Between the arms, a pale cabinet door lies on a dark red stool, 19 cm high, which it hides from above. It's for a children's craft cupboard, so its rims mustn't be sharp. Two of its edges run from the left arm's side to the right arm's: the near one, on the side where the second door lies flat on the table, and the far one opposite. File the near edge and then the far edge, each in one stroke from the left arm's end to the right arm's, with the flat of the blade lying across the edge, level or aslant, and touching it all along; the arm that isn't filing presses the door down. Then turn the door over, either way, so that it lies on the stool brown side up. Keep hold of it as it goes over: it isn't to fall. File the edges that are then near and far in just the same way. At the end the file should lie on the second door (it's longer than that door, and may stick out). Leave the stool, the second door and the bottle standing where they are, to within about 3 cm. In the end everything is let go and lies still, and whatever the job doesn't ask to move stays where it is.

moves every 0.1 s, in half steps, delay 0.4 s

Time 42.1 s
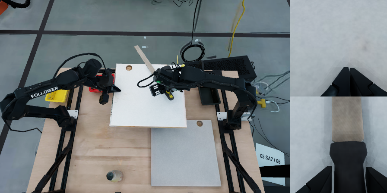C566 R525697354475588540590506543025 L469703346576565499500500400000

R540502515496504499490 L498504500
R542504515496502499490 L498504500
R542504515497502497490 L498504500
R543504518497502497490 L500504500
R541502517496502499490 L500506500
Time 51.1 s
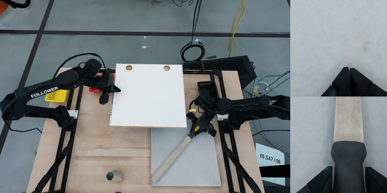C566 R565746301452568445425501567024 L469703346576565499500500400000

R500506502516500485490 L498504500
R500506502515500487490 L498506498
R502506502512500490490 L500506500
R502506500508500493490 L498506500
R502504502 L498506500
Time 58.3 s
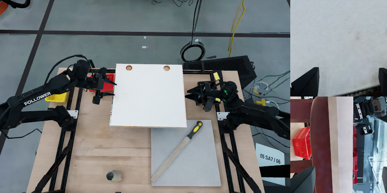C566 R553704343400501504500400501052 L462700346586550502483534408050

L494502501535512481500
L496502501535512481500
L496502499535512481500
L498504500537510482500
L500506500538510484500
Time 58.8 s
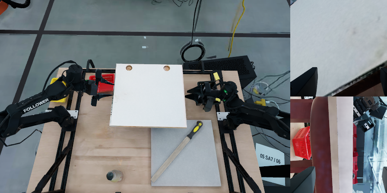C566 R553704343400501504500400501052 L460701346593535505481561424051

L500506502538510484500
L500506500538510484500
L498508500536508486500
L498506502538506486500
R489502502 L498506502540506486500
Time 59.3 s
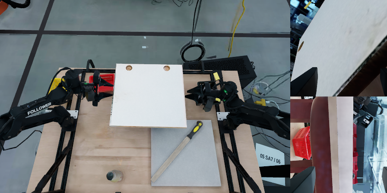C566 R553704343400501504500400501052 L459703346598520504485584448051

R479500501 L498506502539506488500
R484500500 L498502500522504493500
R485500501 L502500498518502494500
R481502502 L506500499520502492500
R479502501 L509502498524502493500
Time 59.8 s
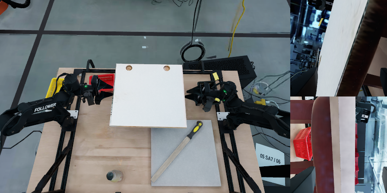C566 R551705343400501504499400501052 L459705346600508502493597479051

R487500501 L506498499518502494500
R490500500 L511500498509500498500
R489500502 L514496501
R490500500 L515496499504500499500
R490500500 L514496501
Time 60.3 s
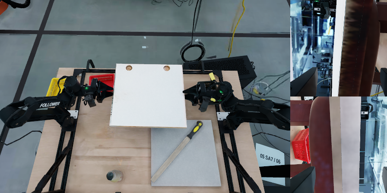C566 R547705343400501504499400501052 L460706345600503500497600495051

R490500500 L512496501
R492500500 L510494500503500497500
R494500501 L510496500
R494500501 L510496500504500499500
R496500501 L506496499
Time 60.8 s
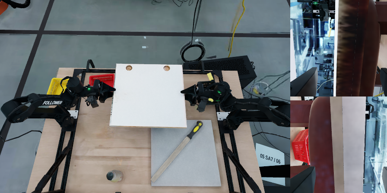C566 R545705343400501504499400501052 L463707345600503500497600497051

R494500501 L508496500
R494500501 L508496500
R492500500 L510496500
R491500502 L510496500
R492498500 L510494500
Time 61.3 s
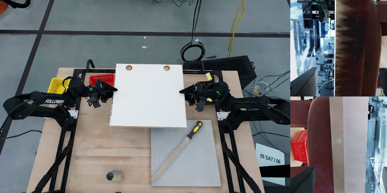C566 R544706343400501504499400501052 L465707345600503500497600498051

R492500500 L510496500
R492500500 L510494500
R494500501500500500460 L506496499500500498460
R498500502500500500460 L502498500500500498460
R500500500500498500461 L502496500500500498460
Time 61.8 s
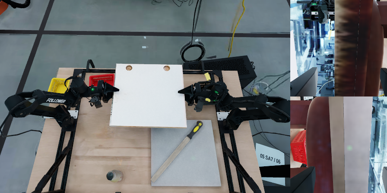C566 R542706343400501504499400501052 L467707345600503500497600498051

R500500500500498500480 L500496500502500498479
R500500500500500500483 L500498500500500500482
R500500500500500500483 L500500500500500500482
R500500500500500500483 L500498500500500498482
hold
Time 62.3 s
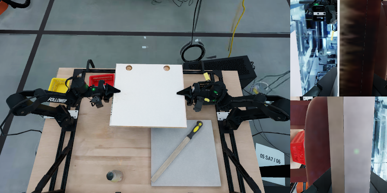C566 R541705343400501504499400500018 L468706345600502500498600499018

hold
hold
hold
R500484500498500500490 L500484500
R500466500 L500466500498500502490
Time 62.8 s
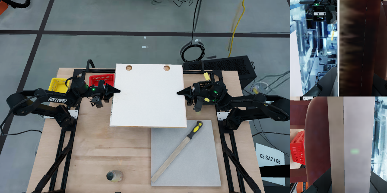C566 R541705343400501504499400500018 L468706345600502500498600499018

R500452500490500500490 L500448500490500500490
R502444500483500502490 L500440500484500498490
R500440500477500503490 L500438500476502497490
R500440500471500502490 L500436502472500498490
R500436500467500503490 L500434500468500497490
R500434500465500502490 L500430498466500498490
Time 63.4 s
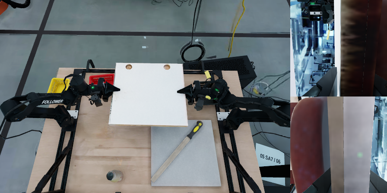C566 R541699343400503504498400509018 L468700345600504501496600491019

R500436500463498502490 L500432498464500498490
R500436500463500502490 L500430500464500498490
R500440498463500502490 L498436500464502498490
R500438498463498502490 L498434498464502496490
R500444500463498502490 L500440498464500498490
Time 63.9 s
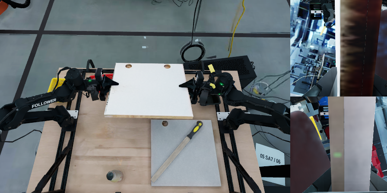C566 R541684344400503504499407538018 L468686346600505501496592462018

R500444498462500504490 L498440498464500498490
R500448498462500504490 L499442496464502498490
R498452498461498501490 L498446498464502498490
R500456498463498502490 L498448498464500498490
R500460498463498502490 L500454498464500498490
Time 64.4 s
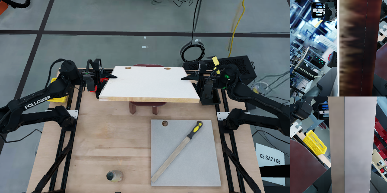C566 R541671344400503504500425566018 L468672346600505500497574433018

R500462498463500502490 L500458498464500498490
R498464498463500502490 L498460498464502498490
R498468498463498502490 L498464498464500498490
R498472498463498502490 L498466500464500498490
R500476498463498502490 L500470498464500496490
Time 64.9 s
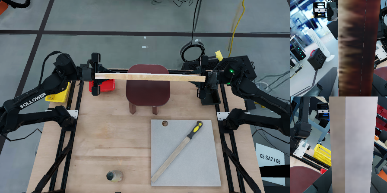C566 R541661345400503504502452588018 L468662346600505499497548412018

R500480498463498502490 L500474500464500496490
R498488498463498502490 L500480500464500498490
R498488498463498502490 L500484502464500498490
R498494498463498502490 L498490500464500498490
R498498498463500502490 L500494500464500498490
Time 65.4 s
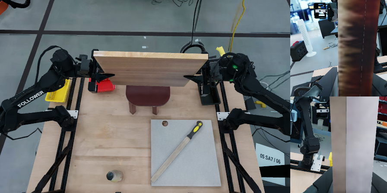C566 R541656345400504504503484599018 L468657346600504498498516401018

R498502498463500502490 L500498500464500498490
R500504498463498502490 L500502502463498500490
R500512500461498501490 L500506502463498500490
R498514500463500502490 L500510500464500498490
R498518498463500502490 L500516500462500498490
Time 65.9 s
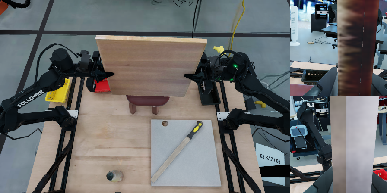C566 R541656345400504503504517598018 L468656346600503497498482402018

R498522498463498502490 L500518502462500498490
R498524498465498502490 L500522502466500498490
R498526500467500503490 L500522500467500499490
R500518500477500503490 L500512500478500499490
R500518498479500501490 L500512500480498498490
